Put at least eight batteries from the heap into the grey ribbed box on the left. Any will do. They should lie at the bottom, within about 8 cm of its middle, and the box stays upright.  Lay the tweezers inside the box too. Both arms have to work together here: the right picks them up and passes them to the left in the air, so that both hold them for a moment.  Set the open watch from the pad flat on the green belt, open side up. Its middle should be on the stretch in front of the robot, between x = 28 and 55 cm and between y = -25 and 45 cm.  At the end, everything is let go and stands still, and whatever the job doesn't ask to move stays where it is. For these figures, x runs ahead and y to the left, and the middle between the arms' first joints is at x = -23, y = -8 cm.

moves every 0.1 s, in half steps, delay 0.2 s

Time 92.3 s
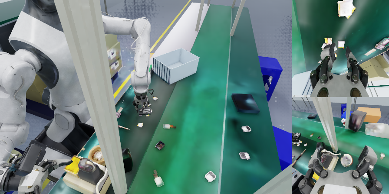C542 R446628297596527502501503400121e356649358 L493694429499600500400499491030e494593499

L500504502
hold
hold
hold
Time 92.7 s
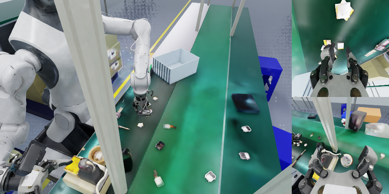C542 R446628297596527502501503400121e356649358 L493696429499600501400499492030e494594498

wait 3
L500506502
L500512502
L500516502
L500516502
L498514502
L498512500
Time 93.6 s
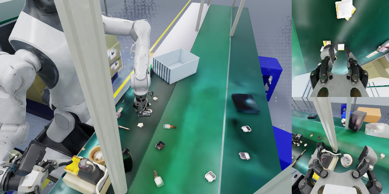C542 R446628297596527502501503400121e356649358 L493698429499600501400499492030e494595497

L498510500
L500510500
L498510500
L500500500
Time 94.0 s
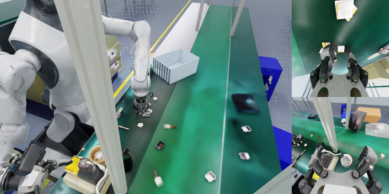C542 R446628297596527502501503400121e356649358 L493700429499600501400499492030e494596497

L500500500
hold
L500498500
L498496500
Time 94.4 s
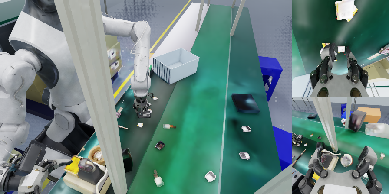C542 R446628297596527502501503400121e356649358 L493700429499600501400500492030e494596497

hold
L498498502500500500484
L498498502498500498484
L498498502498500498474
L498498500500500500480
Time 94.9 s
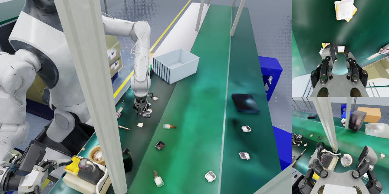C542 R446628297596527502501503400121e356649358 L493700429500600500400500492020e494596497

L500498500500500500481
L500498500500500500481
hold
L504482506
L509464513
L511456513
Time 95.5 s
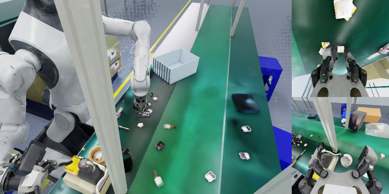C542 R446628297596527502501503400121e356649358 L493699430500600500400500492020e494596498

L511460509
L504476504
L502490500
hold
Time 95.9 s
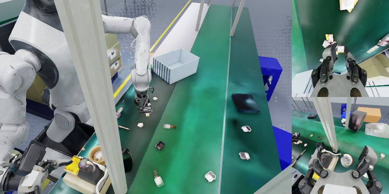C542 R446628297596527502501503400121e356649358 L495692432500600500400500492020e494592502

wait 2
L500458502500490500490
L502416504500482500490
L512388505498474498490
L515384513498470498490
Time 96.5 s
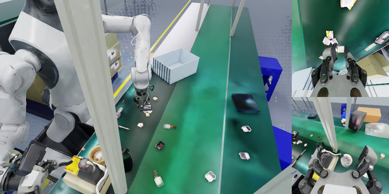C542 R446628297596527502501503400121e356649358 L494684433499600501401499485020e493588505

L522386525498468498490
L526388532498466498490
L535396548498464498490
L540404557498462496490
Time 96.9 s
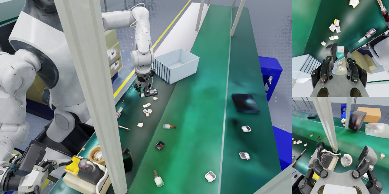C542 R446628297596527502501503400121e356649358 L497662439499600501407499463020e491579514

L542424561498464496490
L540440559498468498490e467460550
L538456557500470500490e469464542
L540464559500472498490
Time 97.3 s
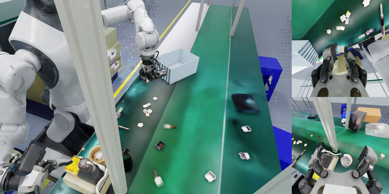C542 R446628297596527502501503400121e356649358 L504646450499600499419499441020e485573526

L538474559500474498490
L538478561500474500490
L538482561500476500490
L538486561500476500490e472488528
